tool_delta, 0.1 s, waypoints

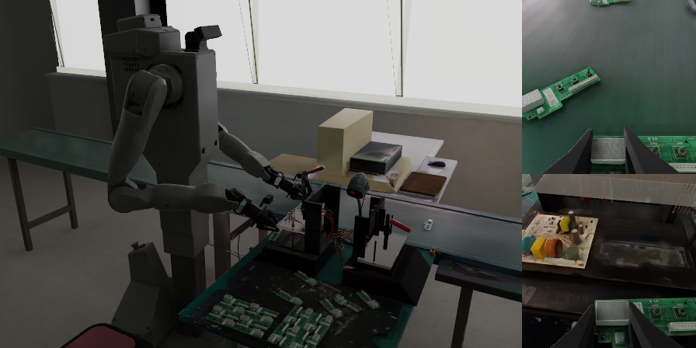R 65 831 1651, 83 45 -35, -38 -1 -92, 26. L 227 890 2095, 85 46 -25, -28 0 -96, 24. Camera 931, 0 34 94, 100 0 0

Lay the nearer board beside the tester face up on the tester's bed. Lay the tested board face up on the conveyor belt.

R505492504498500502488 L502488503501502500490
